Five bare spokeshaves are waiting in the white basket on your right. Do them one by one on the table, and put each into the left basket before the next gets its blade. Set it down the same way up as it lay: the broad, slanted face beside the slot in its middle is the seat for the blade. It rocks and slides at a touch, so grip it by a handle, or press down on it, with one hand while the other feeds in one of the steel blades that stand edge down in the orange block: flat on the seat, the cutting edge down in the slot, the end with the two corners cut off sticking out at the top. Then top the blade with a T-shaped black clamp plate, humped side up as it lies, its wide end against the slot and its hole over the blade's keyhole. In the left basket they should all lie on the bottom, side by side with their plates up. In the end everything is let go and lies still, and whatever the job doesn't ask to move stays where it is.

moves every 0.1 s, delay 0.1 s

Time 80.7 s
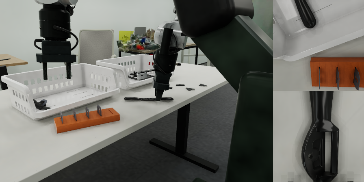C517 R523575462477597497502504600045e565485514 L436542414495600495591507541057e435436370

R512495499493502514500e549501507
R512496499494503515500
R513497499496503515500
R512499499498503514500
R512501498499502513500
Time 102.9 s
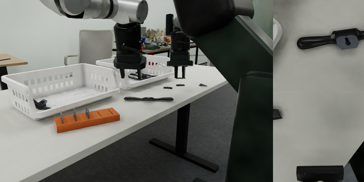C517 R548561487499596473593491465022e609480510 L494549445506593537598501482052e459482367

R444518466486490507500e451531487
R437513458485488508500e443529485
R438507454485487508500e441524484
R444501455486487508500e445517484
R456498462489489507500e455510486
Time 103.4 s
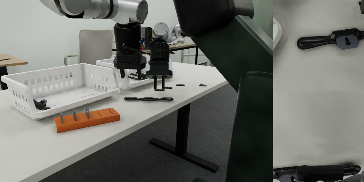C517 R522568469497587450599496487022e586493504 L494549445506593537598501482052e459482367

R472497475494494504500e472505491
R488498489498498501500e488502496
R497499498
R500500500
hold
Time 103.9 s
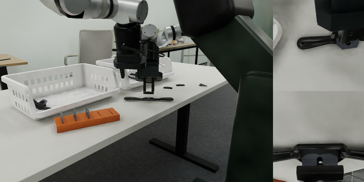C517 R512567460497582443600500494022e575496500 L494549445506593537598501482052e459482367

hold
R500505498e499501498
R500513493e497503493
R500515491e497503492
R501509493e499502495
R500503498
hold
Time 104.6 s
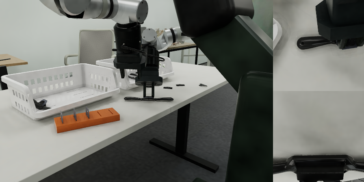C517 R512571458497582443600499494022e574496498 L494549445506593537598501482052e459482367

hold
hold
R500500500500500501516
R500500500500500501516
R501500501500500500511
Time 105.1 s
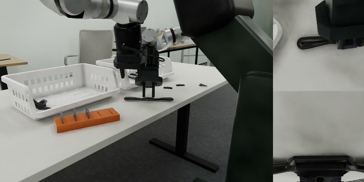C517 R512571458497582443600500494031e574496499 L494549445506593537598501482052e459482367

R501499501
R501495504
R501491507
R500483508
R500476508
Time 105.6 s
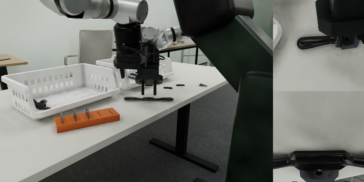C517 R513569459497582443600500494037e575496500 L494549445506593537598501482052e459482367

R499471518505494503500
R499470528509488506500
R497470536511486508500
R497470540512486508500
R496470544512486507500
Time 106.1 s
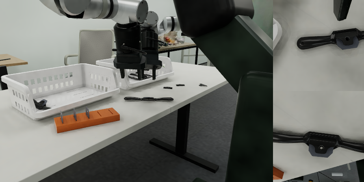C517 R512554470499588452599507511037e576491509 L494549445506593537598501482052e459482367

R496469546511486507500
R497481529507492504500
R499494511503498502500
hold
hold
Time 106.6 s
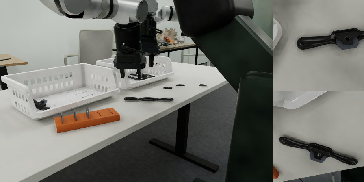C517 R511545484498593463596513527037e575484518 L494549445506593537598501482052e459482367

hold
R500503504501498500500e498497503
R496512516505492502500e493490510
R493522536510486505500e488481519
R492528559516481506500e485472525
R493527581520480506500e484465528
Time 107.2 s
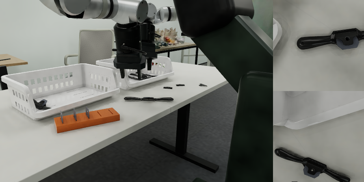C517 R509552493497596472589515543037e573480522 L494549445506593537598501482052e459482367

R494520597523480506500e485462527
R497509603523482505500e489463523
R499499591520486503500e492469517
R499494561513493502500e495479510
R499496525506498501500e498491504
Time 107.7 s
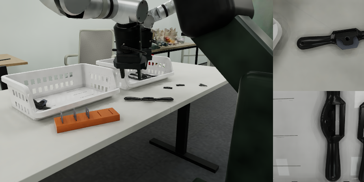C517 R507559538492599506569501572037e567464533 L494549445506593537598501482052e459482368

R500499505
hold
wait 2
L500501501e500500501
L502503502499504501500e499501504
L504507503498509501500e499503509
